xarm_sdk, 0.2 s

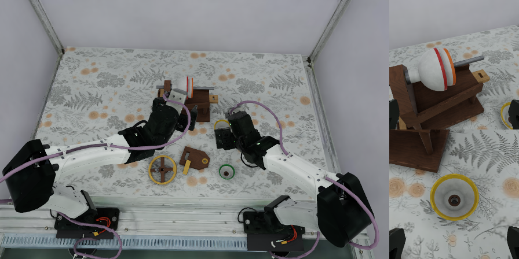R 290 -160 107, 67 18 -72, 26 -96 1, 85. L 320 9 226, 89 -33 -32, -35 -94 0, 91. Camera -188 -18 956, 49 -2 -87, 1 -100 3
right.set_servo_cartesian([290.2, -160.0, 106.9, 179.5, -43.7, 15.7])
right.set_gripper_position(794)
left.set_servo_cartesian([319.5, 8.5, 225.8, -179.3, -71.5, -21.3])
left.set_gripper_position(850)

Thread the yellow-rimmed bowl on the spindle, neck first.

right.set_servo_cartesian([298.0, -156.6, 101.1, 180.1, -44.1, 15.2])
left.set_servo_cartesian([319.5, 8.7, 225.7, -179.1, -71.6, -21.4])
